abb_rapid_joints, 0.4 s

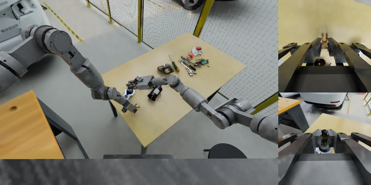R joints 138 -95 -98 -29 64 38 -70, 703 64 115, 38 72 -58, 88 -47 0, 15. L joints -7 100 73 -82 -20 10 36, 538 37 43, 26 -23 -94, 68 73 0, 16. Torso joints 22. Base. Camera 108 -1 869, 57 0 -82, 0 -100 0
T_ROB_R: MoveAbsJ [138.3,-95.2,-97.6,-28.7,63.7,38.3,-70.3], vmax, fine, tool0;
T_ROB_R: g_MoveTo 14.7;
T_ROB_L: MoveAbsJ [-6.8,99.8,72.8,-82.1,-20.1,9.8,36.0], vmax, fine, tool0;
T_ROB_L: g_MoveTo 16.4;
Set_torso [21.6];
Set_base [0.0,0.0,0.0];

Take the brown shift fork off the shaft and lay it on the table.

T_ROB_R: MoveAbsJ [138.7,-94.5,-100.3,-28.7,65.5,37.6,-69.5], vmax, fine, tool0;
T_ROB_R: g_MoveTo 0.0;
T_ROB_L: MoveAbsJ [-4.8,100.3,73.3,-79.8,-20.2,9.3,36.2], vmax, fine, tool0;
T_ROB_L: g_MoveTo 0.0;
